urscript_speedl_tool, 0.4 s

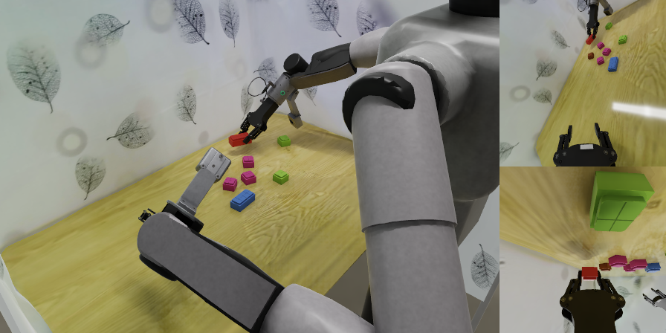R -16 579 1063, -64 71 -29, 42 0 -91, 32. L -168 515 583, -26 60 76, 80 57 -17, 52. Camera 632, 0 54 84, 100 0 0

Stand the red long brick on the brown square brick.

speedl(in_tool([0.000, 0.000, 0.000, 0.00, 0.00, 0.00]), a=5) # right
rq_move(161) # right
speedl(in_tool([0.029, 0.001, 0.046, -0.01, 0.03, 0.35]), a=5) # left
rq_move(70) # left
